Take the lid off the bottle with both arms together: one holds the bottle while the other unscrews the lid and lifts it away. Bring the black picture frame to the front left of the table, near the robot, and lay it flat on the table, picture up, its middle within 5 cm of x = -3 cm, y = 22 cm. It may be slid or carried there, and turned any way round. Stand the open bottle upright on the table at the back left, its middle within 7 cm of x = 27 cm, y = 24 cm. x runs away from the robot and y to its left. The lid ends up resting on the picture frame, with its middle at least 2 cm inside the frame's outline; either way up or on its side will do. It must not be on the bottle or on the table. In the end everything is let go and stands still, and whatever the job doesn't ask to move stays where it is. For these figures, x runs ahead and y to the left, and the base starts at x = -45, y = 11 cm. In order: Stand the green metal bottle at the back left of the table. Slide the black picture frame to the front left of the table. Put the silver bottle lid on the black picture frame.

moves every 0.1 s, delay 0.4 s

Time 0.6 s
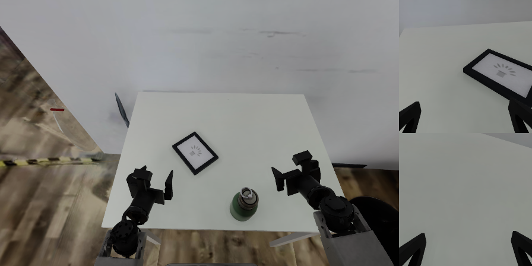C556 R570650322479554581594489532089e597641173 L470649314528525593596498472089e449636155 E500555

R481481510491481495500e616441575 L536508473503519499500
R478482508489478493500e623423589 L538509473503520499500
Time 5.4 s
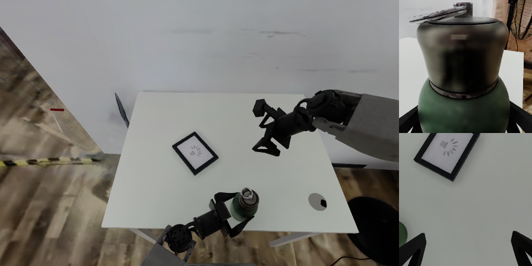C556 R545631331453587517538502592089e656577257 L535655289591506542542500409075e437641170 E500555

R476490514499479486500e466462554 L498481503
R476488518500478484500e461461554 L496472507
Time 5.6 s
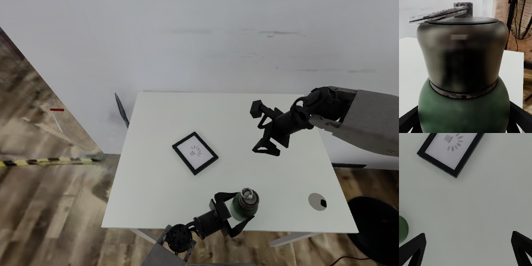C556 R543628335456589514531500595089e654574263 L535655289591506542542500409075e437642170 E500555

R474487519502476484500e457461554 L485473521
R472487519502476484500e455464550 L473482534501498499490
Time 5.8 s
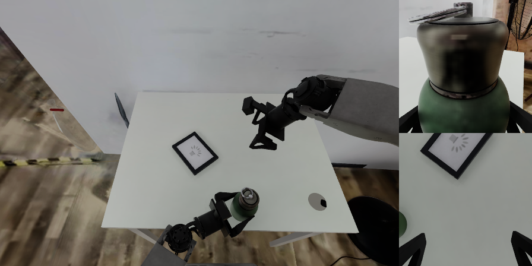C556 R539629335460591508521501598089e650570270 L535655289590507542542500409075e437642170 E500555

R472488518503476487500e457472543 L463489548502497500490
R472491517503477490500e460481534 L462493550
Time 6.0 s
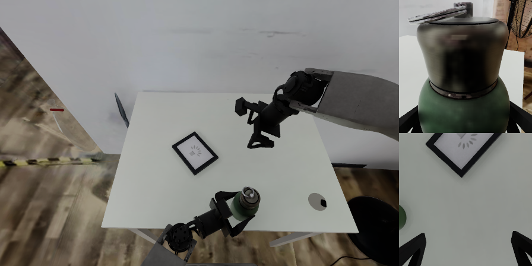C556 R537628337467594503511501599089e645566277 L535651290590508542542499409075e437642170 E500555

R474495514503479494500 L463495551501499499490
R476499511502480496500 L462494552501497500490
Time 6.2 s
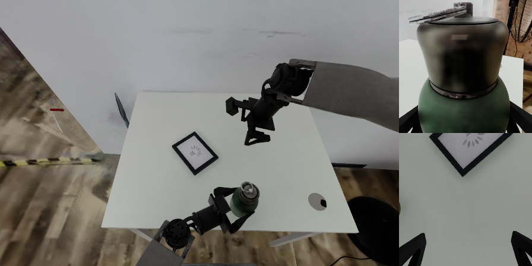C556 R533627339476597498497501600089e638561285 L531648295590507543543499410075e436643174 E500555

R479501511501480496500e473504516 L461493552502497500490
R478498513502480496500e473511514 L463493550
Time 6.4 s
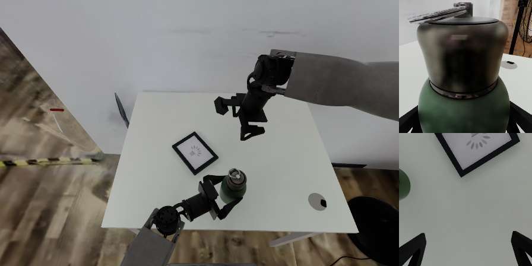C556 R527625343484599497480499598089e631557292 L523648305590507544544499410075e434644180 E500555

R475500512502480498500 L461494552501498499490
R477506507501480497500 L461492553
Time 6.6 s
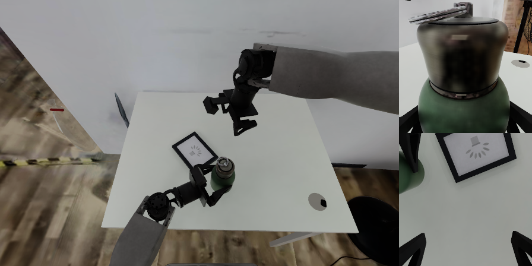C556 R522625344487599496466499594089e625555297 L516648315589507546546499411075e433646187 E500555

R477503508502480497500e472510512 L461492552502498500490
R477499511503480497500e473512510 L461492552502498500490
